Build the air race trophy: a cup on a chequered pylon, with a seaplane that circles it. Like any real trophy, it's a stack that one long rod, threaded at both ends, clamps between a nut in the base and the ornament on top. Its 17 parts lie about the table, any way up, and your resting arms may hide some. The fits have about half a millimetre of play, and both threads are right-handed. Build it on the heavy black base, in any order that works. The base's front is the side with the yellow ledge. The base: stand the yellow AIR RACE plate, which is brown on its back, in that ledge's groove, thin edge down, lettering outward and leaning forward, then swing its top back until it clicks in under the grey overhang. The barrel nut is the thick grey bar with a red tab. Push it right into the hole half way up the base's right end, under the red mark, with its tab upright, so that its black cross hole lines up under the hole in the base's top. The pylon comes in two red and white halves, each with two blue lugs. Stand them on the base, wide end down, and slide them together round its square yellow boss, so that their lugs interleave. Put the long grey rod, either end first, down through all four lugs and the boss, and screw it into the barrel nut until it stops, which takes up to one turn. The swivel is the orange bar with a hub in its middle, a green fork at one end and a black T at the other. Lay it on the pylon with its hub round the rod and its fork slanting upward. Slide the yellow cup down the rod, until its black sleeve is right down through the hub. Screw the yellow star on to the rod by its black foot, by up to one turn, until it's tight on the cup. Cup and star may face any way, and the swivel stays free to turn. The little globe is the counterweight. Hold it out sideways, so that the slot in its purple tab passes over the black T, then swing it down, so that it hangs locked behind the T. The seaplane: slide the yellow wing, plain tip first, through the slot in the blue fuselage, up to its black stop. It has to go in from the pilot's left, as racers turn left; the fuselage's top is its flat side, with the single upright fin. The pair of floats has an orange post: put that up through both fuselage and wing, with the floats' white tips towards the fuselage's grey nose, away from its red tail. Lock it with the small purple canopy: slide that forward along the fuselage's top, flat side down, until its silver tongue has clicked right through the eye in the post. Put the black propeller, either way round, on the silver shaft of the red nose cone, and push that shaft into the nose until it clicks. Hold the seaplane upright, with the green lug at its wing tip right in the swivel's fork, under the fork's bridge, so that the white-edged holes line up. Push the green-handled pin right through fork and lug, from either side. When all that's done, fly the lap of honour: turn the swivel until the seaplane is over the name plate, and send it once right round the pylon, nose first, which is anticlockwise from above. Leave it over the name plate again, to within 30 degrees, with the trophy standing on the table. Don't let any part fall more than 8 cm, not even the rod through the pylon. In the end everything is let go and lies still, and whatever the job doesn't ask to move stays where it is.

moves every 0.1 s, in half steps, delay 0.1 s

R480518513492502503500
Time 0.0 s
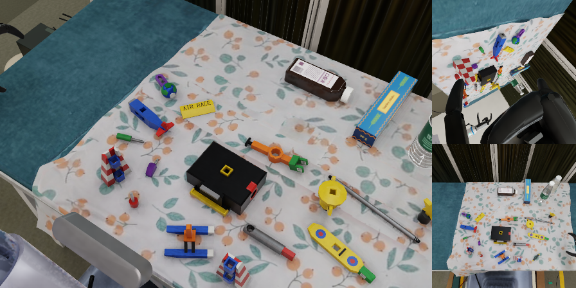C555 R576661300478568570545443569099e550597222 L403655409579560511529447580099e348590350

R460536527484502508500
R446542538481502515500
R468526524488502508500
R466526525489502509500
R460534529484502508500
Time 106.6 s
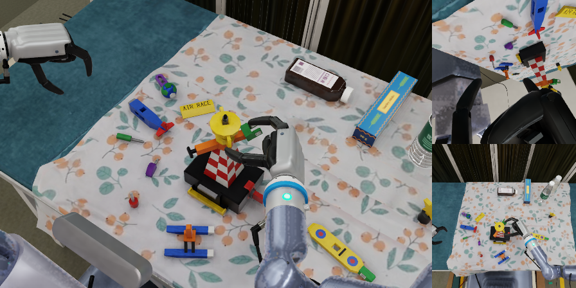C555 R514658364419502559559504581066e555600270 L432665405554567448581475552056e363582366

R501502497
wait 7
R500498500e500502500
R499492506503498501500e501502497
R499482513508494502500e501500494
R501474519512492499500e503500493
R503470519513488498500e503498491
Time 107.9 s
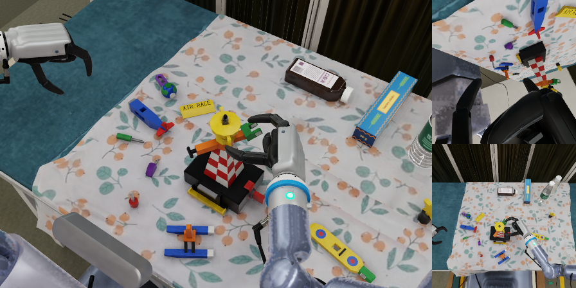C555 R513656366417499556556502583066e556600269 L432665405554567448581475552056e363582366

R504468521513486498500e504496488
R509474518510484493500e504496485
R514480514509484492500e505494482
R524490511504484488500e505494482
R535504506499486484500e506494479
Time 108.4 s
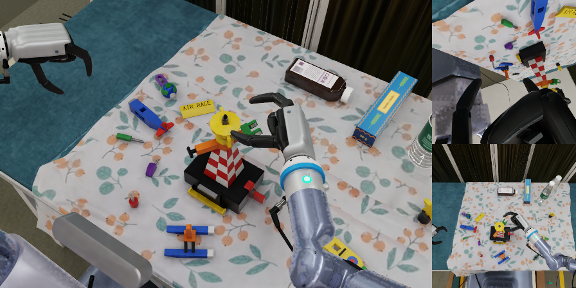C555 R516650370410498544544493590066e557599265 L432665405554567448581475552056e363582366

R552516502495488482500e504494478
R571532498487492477500e504494478
R594546493482498473500e504492478
R615552485477506472500e504492478
R639558477473514470500e503492476
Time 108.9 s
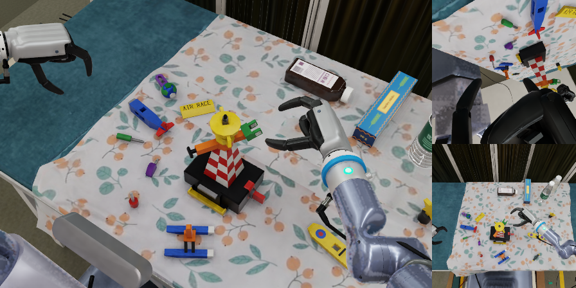C555 R535659368410519539539498592066e558597260 L432665405554567448581475552056e363582366

R659552468471520471500e503492476
R679548458471528471500e502492477
R692540446472532468500e503492479
R695526435472538473500e503492479
R696514422474538469500e501494480
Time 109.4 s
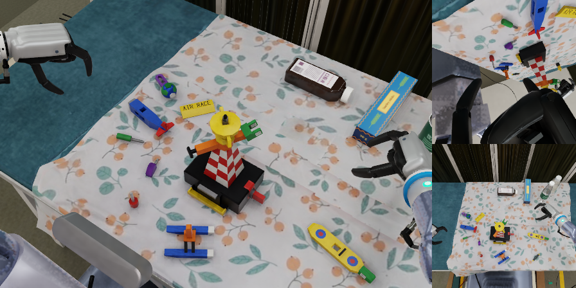C555 R579670357429550551562508578066e558595254 L432665405554567448581475552056e363582366

R685498417481542475500e500496478
R672488412482542476500e501494483
R653482412483536475500e501494487
R630476421489534481500e499496488
R603478431492528484500e501496490
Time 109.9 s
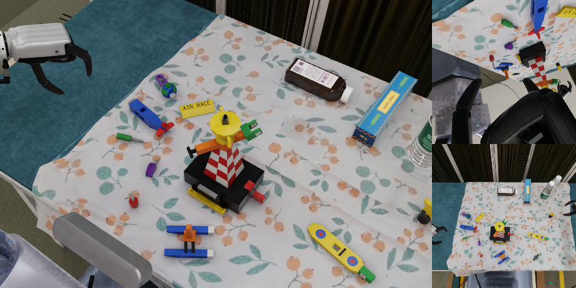C555 R620668335461568561586504551066e558594250 L432665405554567448581475552056e363582366

R572478449494520487500e500496493
R540486471496510493500e499498496
R517492489e499500498
R504496499
hold
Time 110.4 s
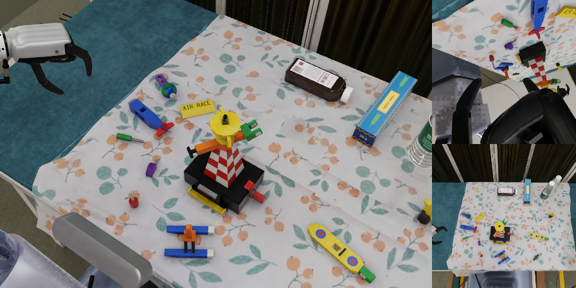C555 R630665328470572562590500543066e558594249 L432665405554567448581475552056e363582366

hold
hold
R483522511
R465542523
R451558531
R468536521
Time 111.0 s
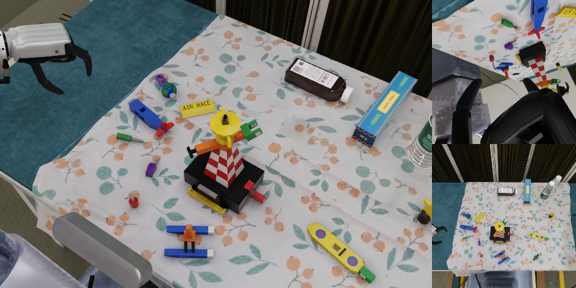C555 R624671332470572563591500542066e557601249 L432665405554567448581475552056e363582366

R472536519501500497500
R466542525
R452554529
R468534521
R477528516500500500461
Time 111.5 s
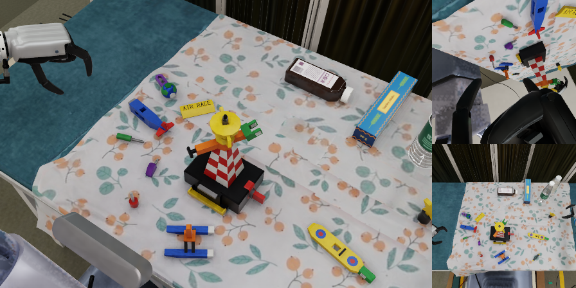C555 R616681337471572563590500543066e554612251 L432665405554567448581475552056e363582366

R478526514500502500461
R477526516500500500483
R481518515
R486514514
R489512512
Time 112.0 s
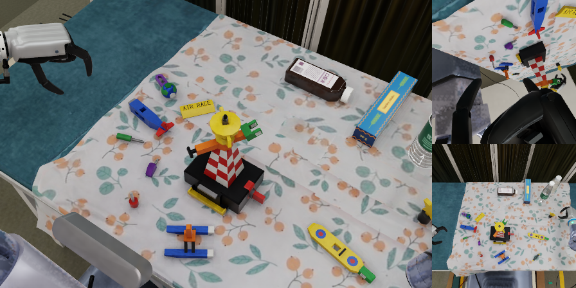C555 R612687340471572563591499542030e551618253 L432665405554567448581475552056e363582366

R491508511
R489508509
R491508508
R491508508
R496504508
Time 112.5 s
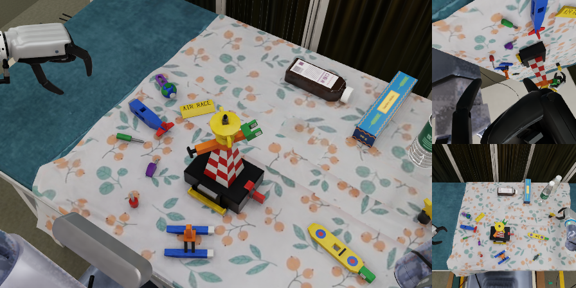C555 R610690341471572563591499542030e550620254 L432665405554567448581475552056e363582366

R497500507
R499498506
R498498504
R498498504
R498498504
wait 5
R497510509
R492516517
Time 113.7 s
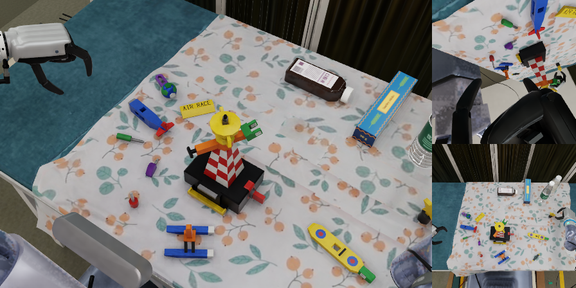C555 R609690342472572563591499542030e549621255 L432665405554567448581475552056e363582366

R491516516
R494514513
R497512509
R493512512
R495510511
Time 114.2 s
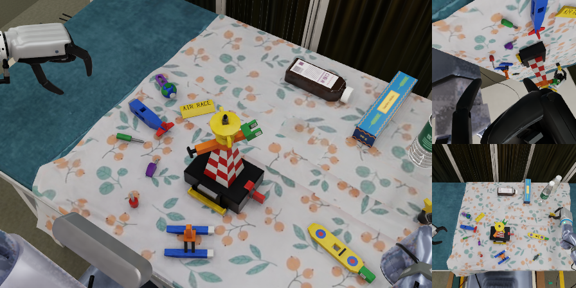C555 R607694346471572563591499542030e548624259 L432665405554567448581475552056e363582366

R496510508
R497510507
R497508507
R498506504
R499502503
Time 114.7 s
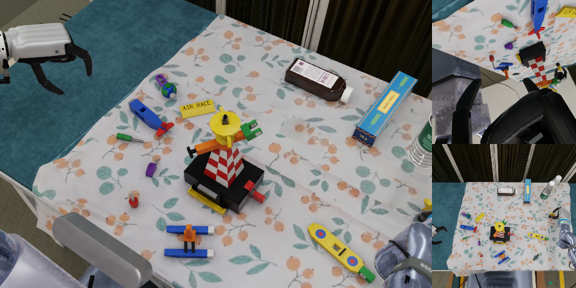C555 R606696348471572563591499542030e547625261 L432665405554567448581475552056e363582366

R502500499498500501468
R502500499498500501468
R502500499500500500493
hold
hold
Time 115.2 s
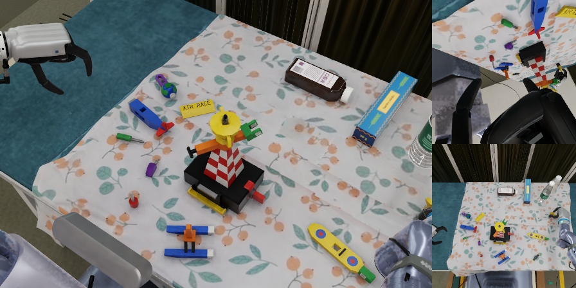C555 R606696348471572563591499542009e547624261 L432665405554567448581475552056e364583366

hold
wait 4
R502474499 L522506490491498494500
R500450500 L545512482483494489500
R480440506498494501495 L555514475479494487500
R458448509498488504495 L550512478481496489500
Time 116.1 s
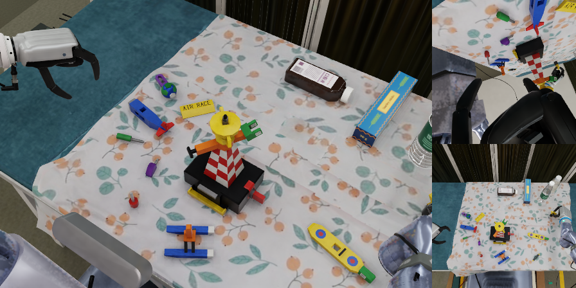C555 R605688348470573562590500544010e549621259 L439667402559558444578475557056e365585367

R461464509499490503495 L536508486487498492500
R458470506498488501495 L533508488490498492505
R445472508497484502495 L534508487487496492505
R435466514498482504495 L539510483484496491500
R462480508498490501495 L525506491491498494500
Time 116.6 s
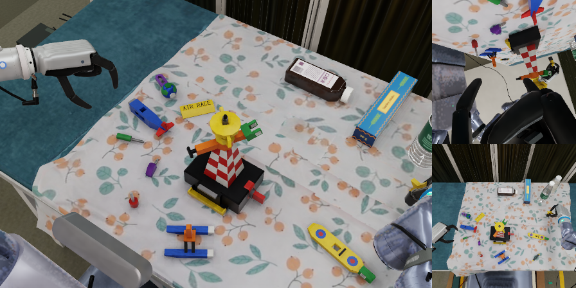C555 R592679351460572556583503555010e553614255 L448669398565547440575477562056e367591369

R461480507498490501495 L522506490492498496500
R448474508498486501495 L531508489488496493500
R433464516499480503495 L539510483484496491500
R462480508498488501495 L524506489491498494500
R462480508498490501495 L522506490492498496500
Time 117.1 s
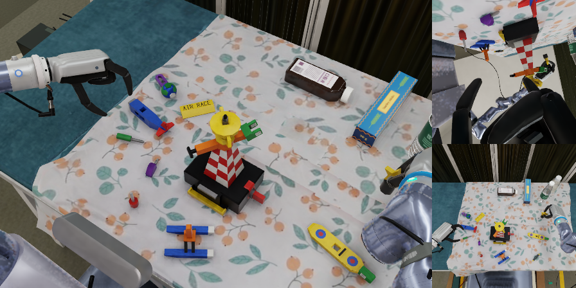C555 R581673354453572551576505564010e555608253 L454671395568538438572479566056e369595370

R446472512498484501495 L531506489488498493500
R431462519499480503495 L539510483486498490500
R460476512500488500495 L525506491492498496500
R461478509500488500495 L522506490492498496500
R447474511498484501495 L531506489490496492500
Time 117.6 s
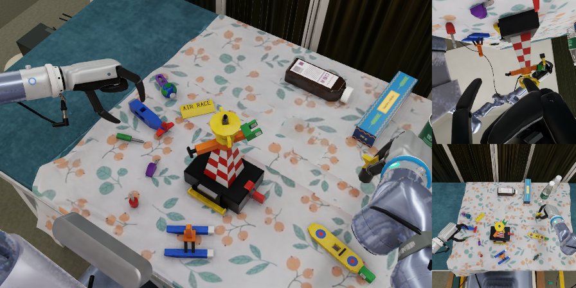C555 R570667356447572544569506572010e557603254 L460673393571529436570481569056e371600370

R432464517501480502495 L538510484486496490500
R457478512500488500495 L522506490491498494500
R461478509500488500495 L523506492492498496500
R448470513500484500495 L531508489488498493500
R430464518501480502495 L539510483484498491500
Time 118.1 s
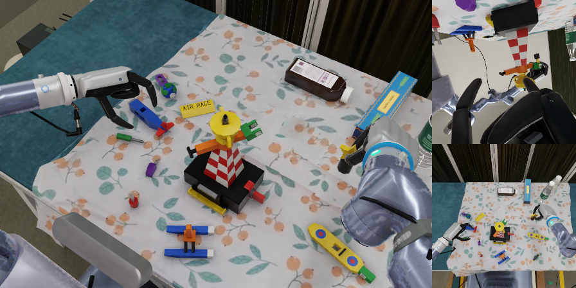C555 R557661358441572536558507581010e558598255 L468675389574518436567483572056e374606370

R456476513501488502495 L523506492492498496500
R457476512502488499495 L523506492492498496500
R447470514502484499495 L531508489488498493500
R428460519503480501495 L538510482486498490500
R457474512501488502495 L522506490491498494500
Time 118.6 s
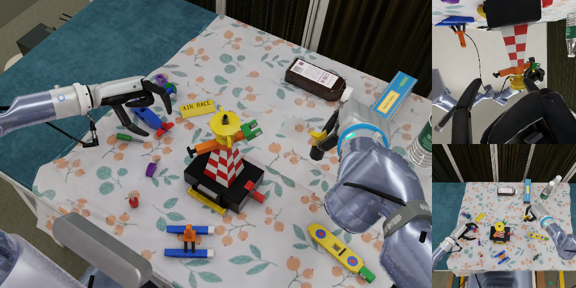C555 R543654362436571529547507588010e558593258 L475677386576507436565487575056e378612370

R459476511502488499495 L522506490492498496500
R448470513502484499495 L529506490488498493500
R430462518503480501495 L539510483486498490500
R456474513503488501495 L523508492492498496500
R457476512503488501495 L525506491492498496500
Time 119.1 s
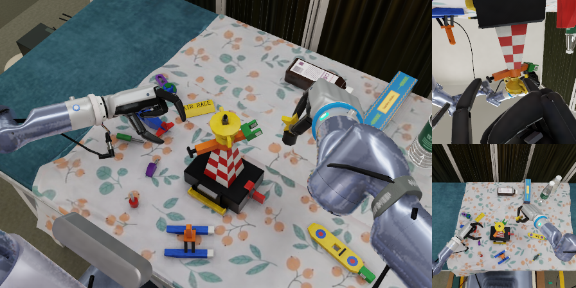C555 R532648364433571522536505593010e558588263 L481679383578498437563490577056e382618369

R446472512502484499495 L531506489490498492500
R429462516504480499495 L538510482486498490500
R455474511503486501495 L522506490491498494500
R459476511503488501495 L523504492492498496500
R455474511503488501495 L526504492491498494500
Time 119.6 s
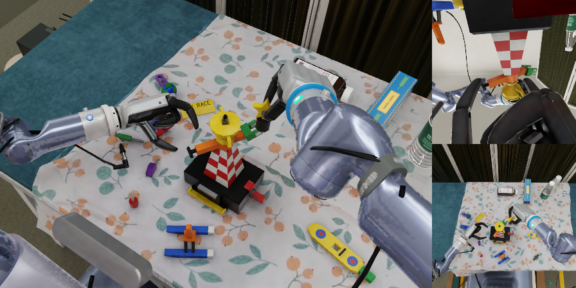C555 R521642367431571515525504597010e557585267 L488680381579488439560493579056e387623367

R447472511504484499495 L529506486490500492500
R456476510503488501495 L522506490492500496500
R470482508502492499495 L516502494495498496500
R476490507502492499495 L518502495495498496500
R480498506502494499495 L519504492492498496500
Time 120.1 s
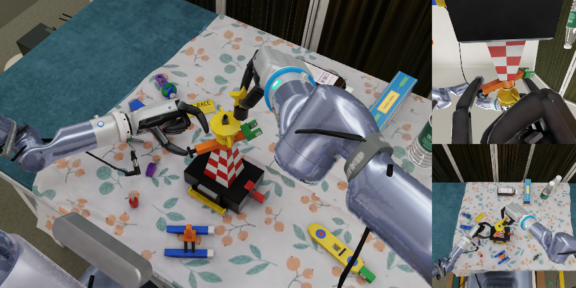C555 R512637369430571510516502599010e556582271 L493682379578481441559496580057e391627366

R477500506501494502495 L519504492494500494500
R479500504 L516504494495500496500
R482500505502496499495 L513502494496500498500
R482502502502494499495 L514502493495500496500
R482502502500494500495 L514504496495498496500
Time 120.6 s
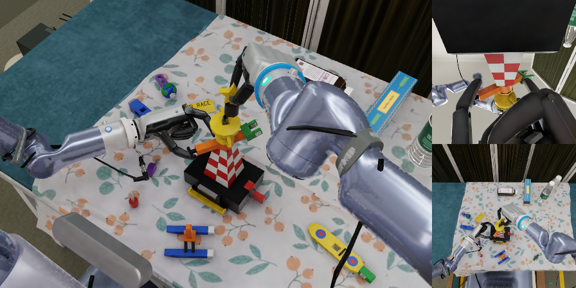C555 R508637370430571508512501599010e555583273 L497683377578475443559499581057e394630364

R485502503 L511502495
R489500502 L506498498
R496500501
hold
hold
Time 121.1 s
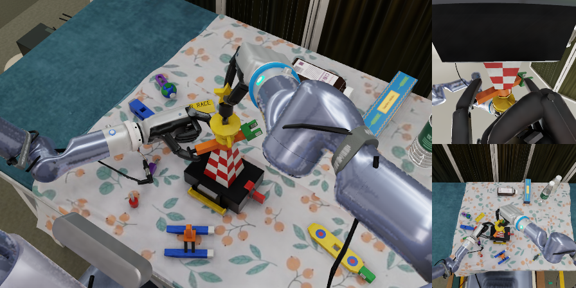C555 R506637370429571507511501599010e555583274 L498683377578474443558499581057e395631363

hold
L515496490
L525492483
L524492482
L517496486
L516496487
L517496486
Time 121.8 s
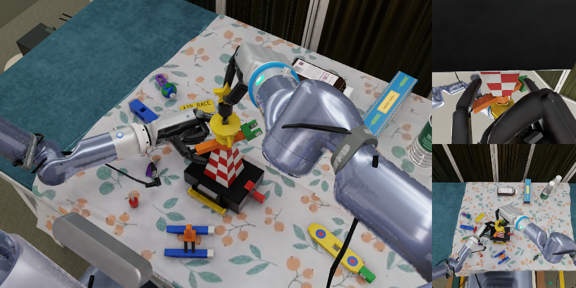C555 R506637370430571507511501599010e555583274 L503681374578474443558498581057e397632363

L515496490
L512496489
L509498492
L509498492
L510498493
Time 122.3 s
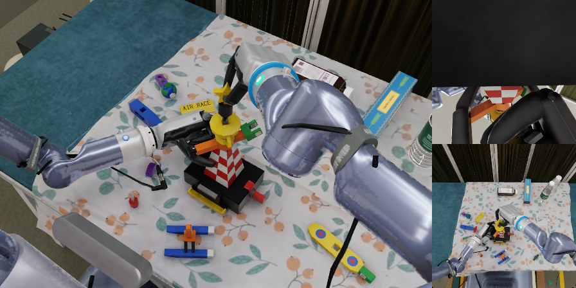C555 R506637370430571507511501599010e555583274 L505681372578474443558498581057e398632362

L506498494499500498460
L502500496499500498460
L500500500500500500461
L499502503500500500464
L499502503500500500464
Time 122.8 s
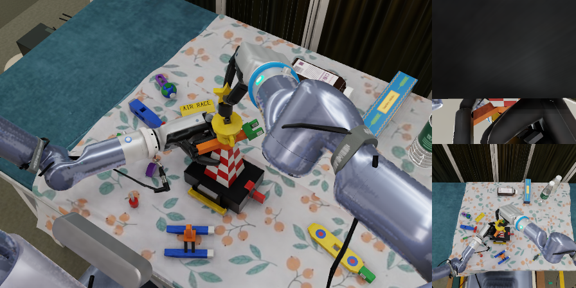C555 R506637370430571507511501599010e555583274 L506680371578473443559498581041e399633362

L499502503501498502464
hold
L498502504
L498502504
L498502504
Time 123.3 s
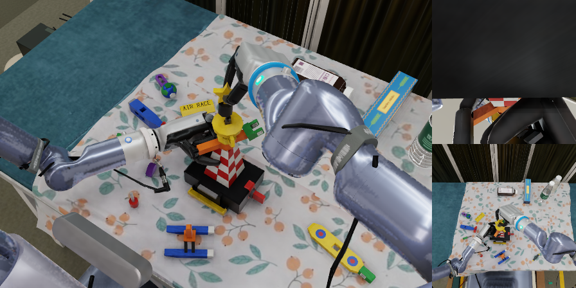C555 R506637370430571507511501599010e555584273 L507680370578474443558498581041e399633362

L498502504
L498502504
L498502504
L498502504
R501506497506502498495 L498502504
R502512496511506498495 L498502504
R504514495508506497495 L498502504
R506510498 L498502504
R503510501 L498502504
R503508501 L498502504
